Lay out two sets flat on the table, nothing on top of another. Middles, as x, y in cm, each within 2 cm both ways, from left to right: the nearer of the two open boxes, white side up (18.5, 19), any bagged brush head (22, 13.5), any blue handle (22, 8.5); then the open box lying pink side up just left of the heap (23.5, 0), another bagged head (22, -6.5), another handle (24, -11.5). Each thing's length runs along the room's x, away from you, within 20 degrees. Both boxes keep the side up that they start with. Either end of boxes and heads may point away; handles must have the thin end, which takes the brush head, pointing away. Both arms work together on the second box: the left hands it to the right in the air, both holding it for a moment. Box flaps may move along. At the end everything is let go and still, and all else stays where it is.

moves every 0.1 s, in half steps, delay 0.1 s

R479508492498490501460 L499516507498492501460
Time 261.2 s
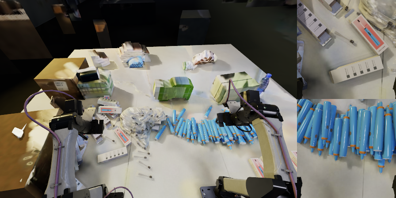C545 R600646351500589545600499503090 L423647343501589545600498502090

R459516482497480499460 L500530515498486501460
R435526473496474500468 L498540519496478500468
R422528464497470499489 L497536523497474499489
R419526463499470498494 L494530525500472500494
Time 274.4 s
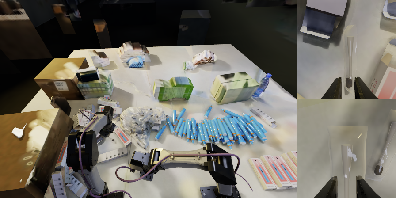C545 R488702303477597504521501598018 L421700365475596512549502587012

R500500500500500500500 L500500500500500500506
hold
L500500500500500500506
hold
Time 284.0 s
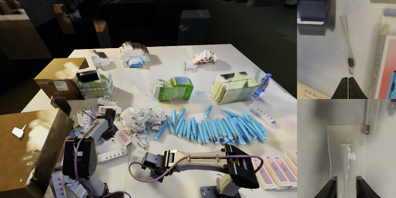C545 R502700302476597509540501592018 L427698360479596517567502574000

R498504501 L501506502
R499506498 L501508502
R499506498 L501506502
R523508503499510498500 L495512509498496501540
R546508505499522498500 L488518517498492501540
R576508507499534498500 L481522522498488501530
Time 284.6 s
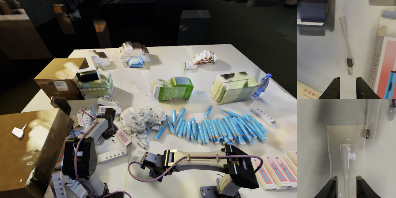C545 R502699302476597509541502591018 L427698360479596517566501575027

R593506510501544497500 L479530525496484502507
R572504513501538497500 L484532518496486500500
R573508515501540497500 L484534518496486502500
R582512515500544496500 L484534518498486501500
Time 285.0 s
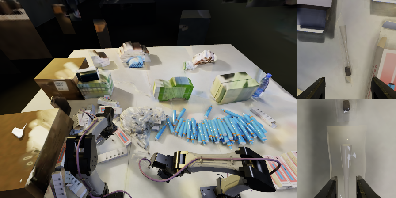C545 R513699303477596513556502583018 L425699363478596516562501578045

R578514512502538495500 L484532518498486501500
R581510513502542495500 L484536518498486501500
R585510513502544495500 L486540517498484501500
R578514512501538493500 L488536517499486503500
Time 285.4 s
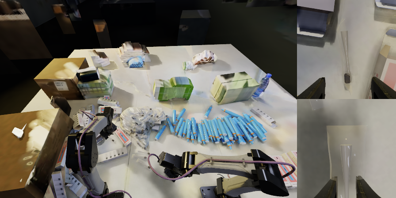C545 R523699304478596517570503571018 L423702365478597514558501582045

R586514511500540491500 L490540516499486503500
R591514511500542491500 L489542514499486503500
R584516510500538491500 L489538514499488503500
R590516509499540489500 L490542511497490503500
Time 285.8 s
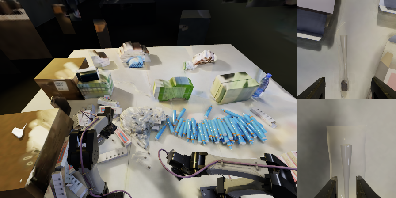C545 R534699306481596521582504556018 L422705366478597513554501584045

R595520509499542489500 L491544509499492503500
R585522507499536489500 L493542508499494503500
R579540503499536489500 L494546505
R567554502499534489500 L493552499495496503500
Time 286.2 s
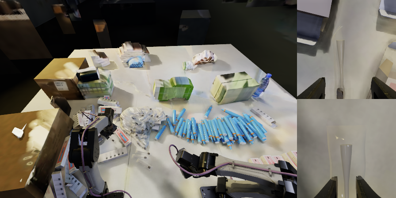C545 R545700308486596524592504540018 L422707368477596514552500586045

R559558504499532489500 L494554492493496503500
R538554507501524493500 L495554489493498503500
R518544510503514497500 L495548489493498503500
R509542509504508498500 L494546492493498503500
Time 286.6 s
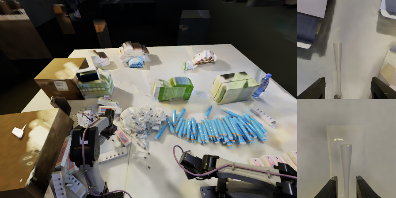C545 R553708307492597523596501528017 L422710368477596515551499586045

R510538507503506497500 L494544492493498503500
R510534507503506497500 L495542489492498502500
R510526507503504497500 L494540487492498502500
R511526506502504495500 L494540487492498502500
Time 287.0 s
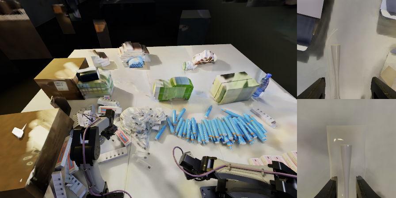C545 R553712307491597524597502526017 L422712369477596515551499586045

R512526503502504495500 L496542486492498502500
R514530502501504493500 L498544486492498502500
R516528501501502493500 L498544486492498502500
R514522502501502493514 L496542486492498502500
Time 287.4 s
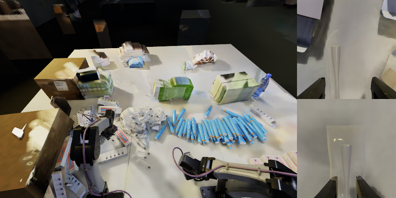C545 R552715308491597524597503525017 L421713369477596515551499586045

R514516502502502495508 L496538486492498502500
R514512502501502493500 L496536486492498502500
R518512501501502493500 L498536486490498502500
R518512501500502491500 L498536486490498502500
